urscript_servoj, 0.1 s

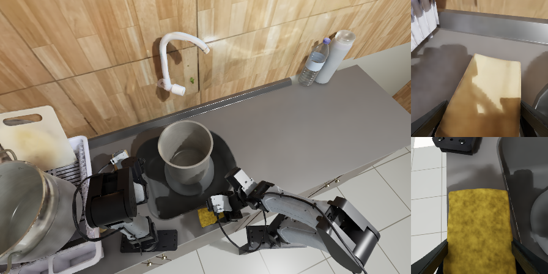R joints 43 67 20 -19 -38 -52, 82 -11 43, -19 66 -72, 97 24 -4, 58. L joints 13 93 11 48 -24 -12, 292 366 31, 65 56 -51, 63 -78 -5, 71. Camera -89 42 901, 51 -3 -86, -4 -100 1
servoj([0.7510, 1.1773, 0.3455, -0.3343, -0.6609, -0.9129]) # right
rq_move(103) # right
servoj([0.2241, 1.6201, 0.1854, 0.8424, -0.4115, -0.2041]) # left
rq_move(71) # left

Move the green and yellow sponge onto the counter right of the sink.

servoj([0.7502, 1.1635, 0.3649, -0.3416, -0.6612, -0.9123]) # right
rq_move(179) # right
servoj([0.2118, 1.5874, 0.1964, 0.8571, -0.4564, -0.2405]) # left
rq_move(178) # left
